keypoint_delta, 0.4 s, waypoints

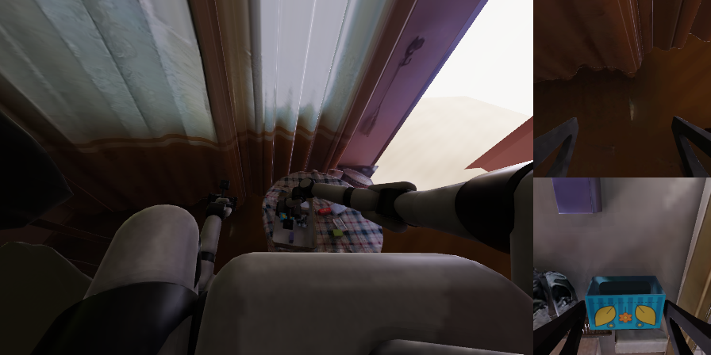R 108 684 388, 0 100 0, -99 0 16, 73. L -221 644 464, -14 69 71, 97 22 -3, 89. Base. Camera 722, 0 72 70, 100 0 0

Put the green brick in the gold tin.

R496454502487503501499497504 L500500500504501500495499500 B500500500
